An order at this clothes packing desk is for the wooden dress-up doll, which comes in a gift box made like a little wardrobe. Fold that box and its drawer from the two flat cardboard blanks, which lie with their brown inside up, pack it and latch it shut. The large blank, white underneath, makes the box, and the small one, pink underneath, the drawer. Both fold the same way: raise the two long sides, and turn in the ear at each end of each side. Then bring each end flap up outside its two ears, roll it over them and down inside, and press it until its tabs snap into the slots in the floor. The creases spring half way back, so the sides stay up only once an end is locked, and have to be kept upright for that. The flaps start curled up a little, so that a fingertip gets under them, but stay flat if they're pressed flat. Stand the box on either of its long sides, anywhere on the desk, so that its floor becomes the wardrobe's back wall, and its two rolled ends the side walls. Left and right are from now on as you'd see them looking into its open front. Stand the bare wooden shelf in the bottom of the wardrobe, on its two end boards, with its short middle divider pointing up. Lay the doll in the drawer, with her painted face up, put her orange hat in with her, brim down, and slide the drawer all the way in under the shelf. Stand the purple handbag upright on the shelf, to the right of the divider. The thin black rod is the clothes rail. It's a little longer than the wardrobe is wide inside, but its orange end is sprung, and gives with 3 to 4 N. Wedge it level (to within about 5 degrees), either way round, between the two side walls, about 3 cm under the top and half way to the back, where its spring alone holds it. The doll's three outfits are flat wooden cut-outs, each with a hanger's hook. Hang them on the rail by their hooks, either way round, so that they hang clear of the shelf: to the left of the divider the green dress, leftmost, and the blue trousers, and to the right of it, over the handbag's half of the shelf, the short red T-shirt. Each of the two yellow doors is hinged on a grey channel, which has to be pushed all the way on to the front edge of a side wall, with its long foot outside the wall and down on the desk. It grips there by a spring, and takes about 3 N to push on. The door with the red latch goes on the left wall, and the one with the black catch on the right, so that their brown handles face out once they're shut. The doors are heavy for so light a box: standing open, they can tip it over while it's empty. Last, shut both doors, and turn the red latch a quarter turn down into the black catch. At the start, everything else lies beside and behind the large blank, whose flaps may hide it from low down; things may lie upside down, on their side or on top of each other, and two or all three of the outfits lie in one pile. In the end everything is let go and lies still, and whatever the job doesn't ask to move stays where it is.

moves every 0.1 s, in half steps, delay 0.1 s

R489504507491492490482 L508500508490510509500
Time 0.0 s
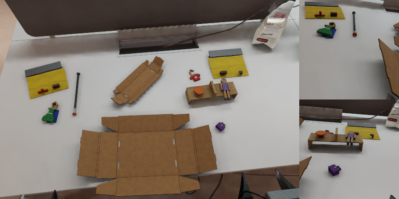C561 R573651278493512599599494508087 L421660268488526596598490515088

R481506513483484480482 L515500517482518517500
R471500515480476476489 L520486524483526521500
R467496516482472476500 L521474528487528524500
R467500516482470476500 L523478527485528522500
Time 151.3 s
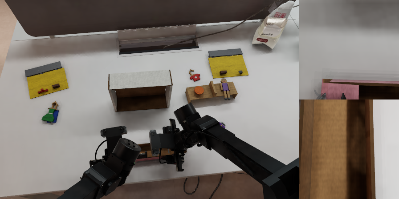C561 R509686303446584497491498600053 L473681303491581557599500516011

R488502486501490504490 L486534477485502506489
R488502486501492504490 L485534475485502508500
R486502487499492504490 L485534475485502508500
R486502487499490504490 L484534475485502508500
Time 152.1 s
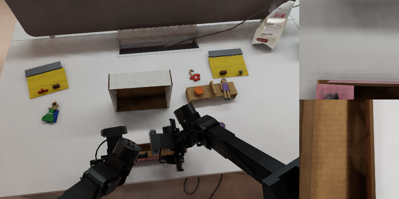C561 R509686303446584497491498600053 L474681304492581558599499515000

R486502487499492504490 L486532477485502508500
R488502486499492504490 L484530477487502507500
R488502486499492504490 L484530477487500507500
R486502487499492504490 L486530477485500508500
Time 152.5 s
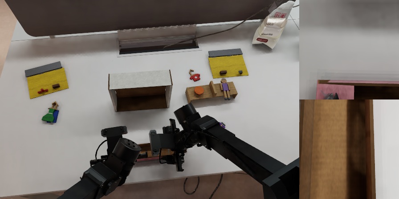C561 R509686303446584497491497600053 L474681304492581558599499515000

R486502487499492504490 L486530477485500508500
R486500487499492504490 L486532477485502506500
R486500487499492504490 L486530479487502505500
R488502486499492504490 L486530479487500507500
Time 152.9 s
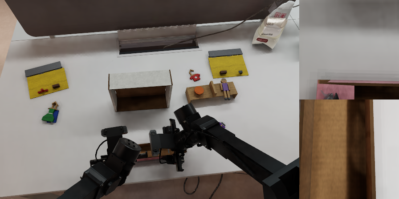C561 R509686303446584497491497600053 L473681304491581558599500515000

R488502486499492504490 L486530479487500507500
R486502487499492504490 L486530479487500505500
R486502487499492504490 L484504477486502503500
R486502487499492504490 L480478476486502503500
R486502487499492504514 L473480474481504488514
R486502487499492504506 L476482485485508471507
R489500488498492509500 L483480496491508457507
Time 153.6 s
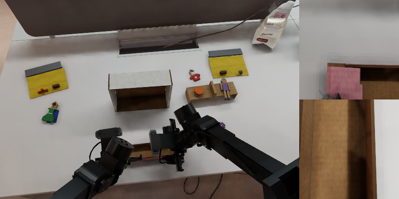C561 R509686303446584498491496600057 L469680299495588548599497514006

R488502486496490516500 L486482501493510456500
R489502488495490520500 L491480504495510454509
R489500490495492522500 L491478504495510454507
R491500490498492515500 L488476503495510454509
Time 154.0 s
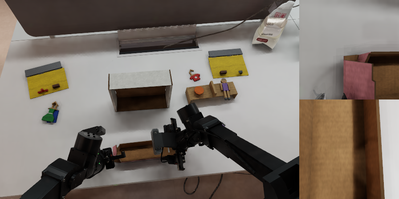C561 R509686304440580496490497600059 L464680297521590539595472514014

R489500488500492508500 L488476503497510453506
R489500488501492504500 L490482502497510455507
R489500490501492504500 L492486502498510457500
R491502490501492504500 L500488506500508473500
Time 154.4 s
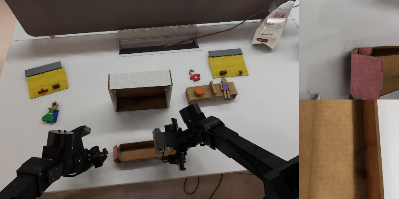C561 R509686304437578496490498600059 L461679296547582532583447515024

R491502488501492504460 L508494506503506487500
R489500490501492504460 L512498507507504496500
R490500494501494504460 L511502510508502498500
R490500494501494504460 L511504512506502499500
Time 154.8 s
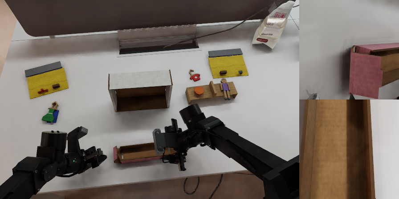C561 R509686303437578495490498599053 L461681295554579530579440514025

R490502492501494504460 L509504512506502499500
R490500492501494504490 L509502512506502499500
R490500494501494504490 L507496511506500499500
R490500494501494504490 L507490511506500499500
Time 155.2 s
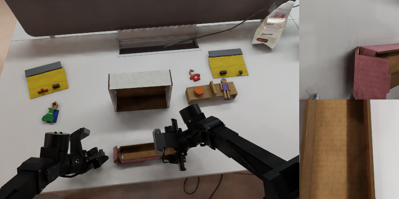C561 R509686303437578495490498599053 L462683295554579529579440514025

R490500492501494504490 L505490511506500499500
R490500492501494504490 L505488511506502499500
R490500494501494504490 L505488511506502499500
R490500492501494504490 L504488509506502499500
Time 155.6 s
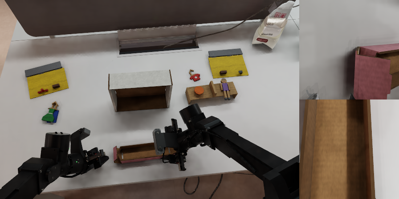C561 R509686303437578495490498599053 L462683295554579529579440514025

R490500492501494504490 L504490507506502499500
R490500494501494504490 L503492505
R490500494501494504490 L503494503
R490500492501494504490 L502496501
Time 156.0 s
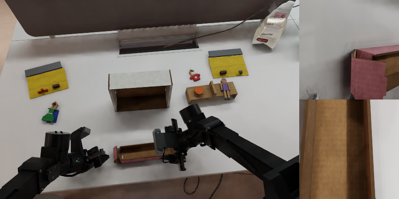C561 R509686303437578495490498599053 L463683296555578530579440513025

R490500492501494504490
R490500494501494504490
R490500494501494504490
R490500492501494504490
R490500492501494504490
R490500494501494504490 L520504505500502502500
R490500494501494504490 L540506511499506504500
R490500492501494504490 L542510512
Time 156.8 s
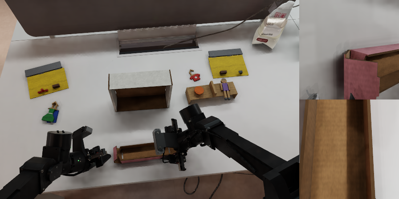C561 R509686303437578495490498599053 L466682297556577530579439510025

R490500492501494504490 L531514507
R490500494501494504490 L517510504
R490500494501494504490 L511506503
R490500492501494504490 L505504503
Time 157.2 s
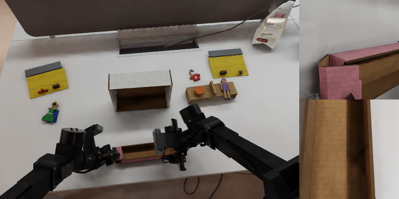C561 R509686303437578495490498599053 L472683298555578529580440509025

R490500492501494504490 L505504503498498500500
R490500494501494504490 L509500502499500496500
R490500492501494504490 L515496502500500492500
R490500492501494504490 L525494502501500485500
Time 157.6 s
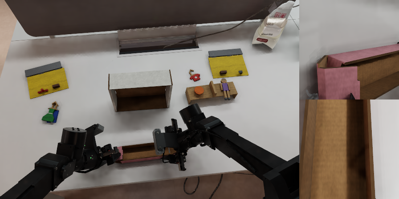C561 R509686303437578495490498599053 L472683298555578529580441509025

R490500494501494504490 L533492502501500481500
R490500492501494504490 L525496502501502485500
R490500492501494504514 L516498500500502490500
R490500492501494504500 L508502498
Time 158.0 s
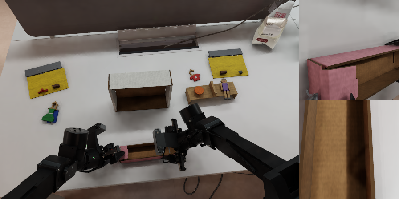C561 R509686303437578495490498599053 L476681299560574531575435509025

R490500492501494504500 L505502497
R488502484499492502491 L503504495
R490502484497492503490 L501506498
R490502486499494502493 L501504498
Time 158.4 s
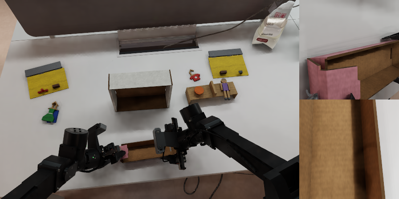C561 R509686304437578496490497599060 L477681299562572531574433508025

R489500488499494504500
R489500488499494504500
R489502488499494504500
R489502488499494504500 L502502500499500511500
R489500488499494504500 L502506500497500521500
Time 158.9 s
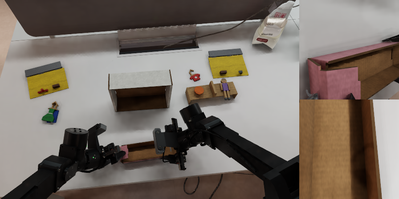C561 R509686304437578496490497599058 L477681299561573530574434509025

R489500488500494502500 L500508498497500530500
R489502488500494502500 L498510499496500532500
R489502488499494502500 L496512499496498534494
R489502490499494502500 L491512498496498534494
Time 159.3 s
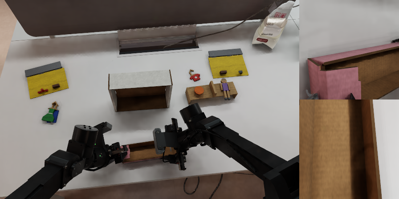C561 R509686304437578496490497599058 L477682299550582529584446509024

R489502488499494502500 L489514499505494536495
R489500488501494504500 L489514497512492540500
R489500488501494504500 L489512499516488541500
R489502488500494502500 L487510499518488541500
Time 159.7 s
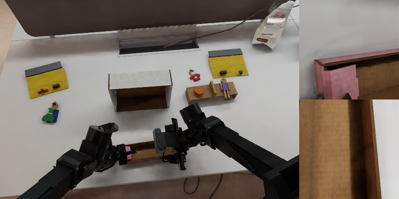C561 R509686304437578496490497599057 L477683299530589534593465509019

R489502488500492502500 L486508501518488539500
R489502488500492502500 L484506502519490536500
R489502490500492502500 L483506504521490536500
R489502488500494502500 L483506506521492536500
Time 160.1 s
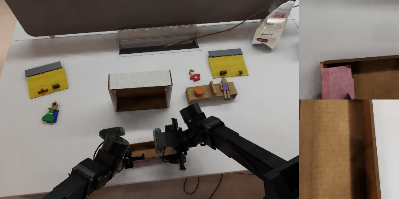C561 R509686304437578496490498599057 L476684299510589545598485509019

R489500488501494504500 L480508509513492534494
R489500490501494504500 L476508510505494530494
R489502490500492502460 L479506507501496520500
R489502488500492502460 L482502502501496512500
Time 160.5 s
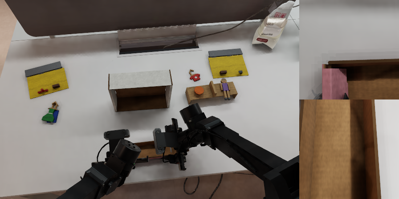C561 R509686303437578496490498599055 L475685301495586552599499510015

R489500490501494504460 L484500502500496508500
R487500491501494504460 L484500502502496508500
R487500491501494504460 L484500502502496508500
R487500491501494504490 L484500502502496508500
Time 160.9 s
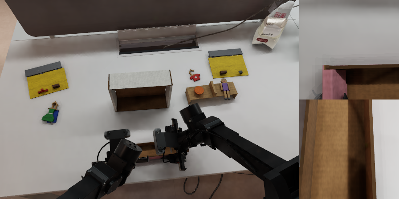C561 R509686303437578495490498599053 L475685301494586551599501510014

R487500491501494504490 L486500501502496508500
R487500491501494504490 L484500502501498506486
R487500491501494504490 L485500499499498504486
R487502491501494504490 L491500498499500502493
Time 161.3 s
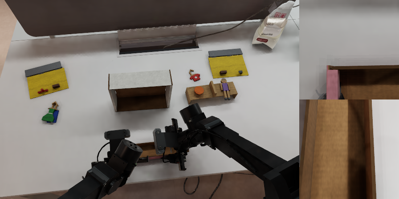C561 R509686303437578495490498599053 L474685301492585552599502511008

R487502491501494504490 L491502498499500502493
R487500491501494504490 L491502498499500502493
R487500491501492504490 L491502498
R487500491501492504490 L491502498
R489500490501492504490 L491502498
R489500490501494504490 L493500498
R489502490501494504490 L493500498
R489500490501492504490 L493502498
R489500490500492502490 L495502497
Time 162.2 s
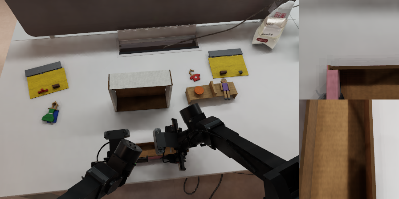C561 R509686303437577496490498599053 L474685301493585552599502511008

R489500490500492502490 L496500499
R491502490500494502490
R491502490500494502490
R492500492500494502490
R492500492500494502490
R492500492500494502490
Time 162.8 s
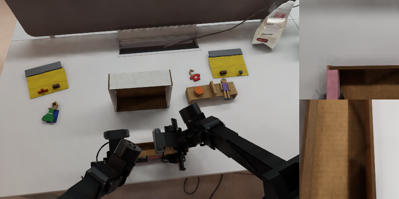C561 R508686303437577495490498599053 L474685301492585552599502511008

R494502491500494502490
R494500491500494502490
R494500491500494502490
R494502491500494502490
R494502491500494502490
R494502491500494502490
R494500491500494502490
R494500491500494502514 L500502500500500506493
R494502491500494502510 L500502500499500513493
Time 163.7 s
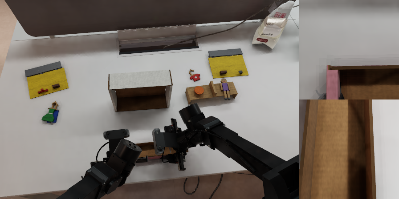C561 R508686303437577495490498599053 L473685301491585552599503511008

R511486493501492498510 L502502500500500510493
R529472493500492494500 L520502499
R542472494499494494500 L520504499500502492493
R530470495499492502500 L520504499500502492493
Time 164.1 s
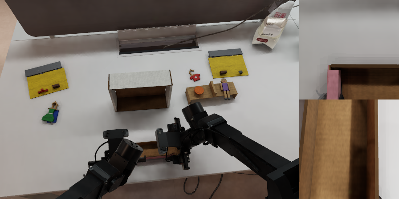C561 R514686304443582496489497599063 L470685301483584552599512512008

R513466495500492510500 L520506499500502492493
R492466494501492514500 L520506499500502492493
R486466495500492516500 L520504499500502492493
R484464496500492518500 L516504500498502492493
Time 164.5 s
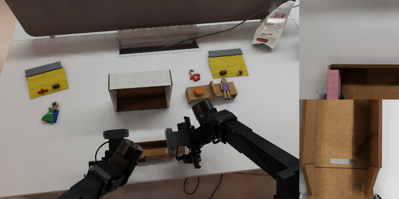C561 R522686304449586496488498599063 L471685301484584552599512512008

R484464496500494518500 L514504499499502494493
R483464496500494518500 L510502500
R481462497499494521500 L510500500
R479462497499494521500 L508502498
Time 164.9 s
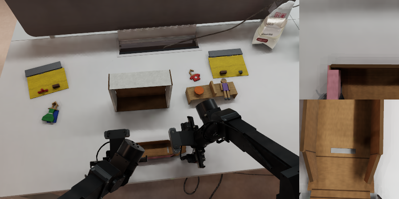C561 R526686305450587495488498599063 L472685301485584552599510512008

R479462497501494520500 L506502499
R472462497501494522500 L504500499
R466462496501494522500
R462462495500494525500
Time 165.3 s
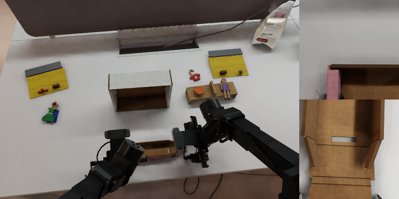C561 R528686305451587495488499599063 L472685301485584552599510512008

R460462496500494525500
R460460496500494525500
R460460496500494525500
R462464495499494523500
R470474495499496519500
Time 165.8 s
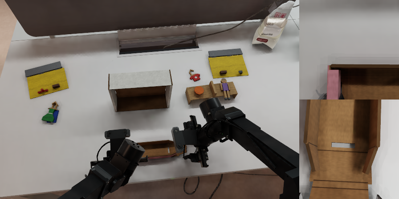C561 R527684305449586495487498599063 L472685301486584552599510512008

R478484495499498513500
R485488498500498510500
R491492498500500506500
hold
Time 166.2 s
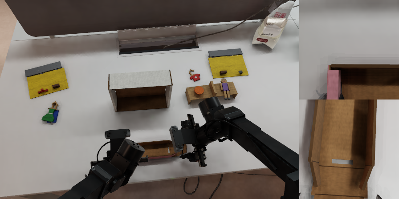C561 R524681305444582495486497599063 L472685301486584552599510512008

hold
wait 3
R492504502501504489500
R484506502501510477500
R488506503501508479500
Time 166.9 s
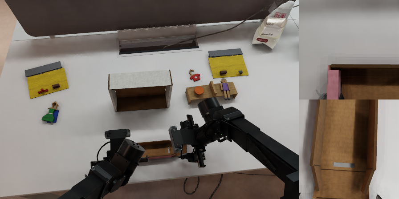C561 R523681304445584495486497599063 L472685301486584552599509512008

R499504504501506489500
R509506504500504494500
R507504502
R505504503501502496470
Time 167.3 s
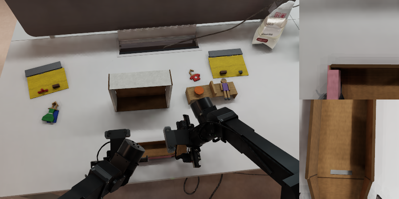C561 R521682304450586496488497599063 L472685301486584552599509512008

R505504503499502496470
R502502501500500498483
hold
hold
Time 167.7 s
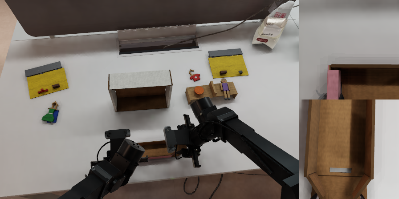C561 R521682305451587497489497599035 L472685301486584552599509512008

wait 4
R496500499500500500494
R489500499500500500494
R485500499500500500492
R481500499500500500494
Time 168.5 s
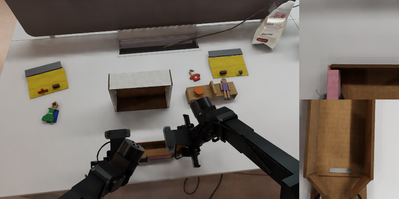C561 R521682305452587497489497599029 L472685301486584552599509512008

R502490500500500506483
R523480501499500511485
R541470500497500521482
R546466501499498527489
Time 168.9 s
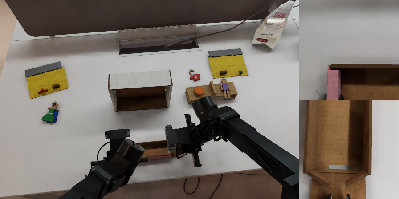C561 R523681305449586497490498600007 L472685301486584552599509512008

R539470499499496527500
R524476496499496521500
R515488494499496519500
R513498495499496519500
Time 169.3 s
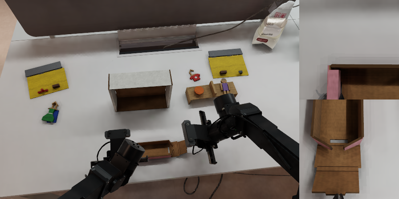C561 R531677306439579496491498600000 L472685301486584552599509512008

R511504495498496517500
R509506496499498515500
R507504496499498515500
R506504499499498515500
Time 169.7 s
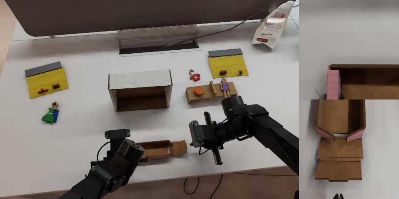C561 R535678306433574495491498600000 L472685301486584552599509512008

R506504499499498515500
R506504499499498513500
R501500498500498510500
R497498497500498506500
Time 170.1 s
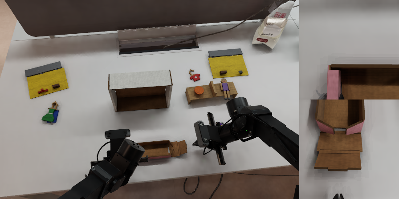C561 R537679307428570495491498600000 L472685301486584552599509512008

R495496497
R495496497
R495496497
R495496497
